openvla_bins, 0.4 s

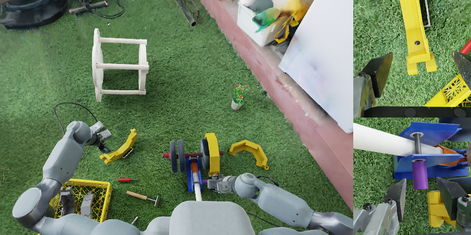R 172 346 1235, -41 20 89, -6 -98 19, 39. L -390 162 1297, 13 33 93, 62 71 -34, 70. Camera 1472, -1 -43 -90

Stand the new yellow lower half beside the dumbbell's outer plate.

128 128 128 128 128 128 100 160 103 147 131 125 107 175
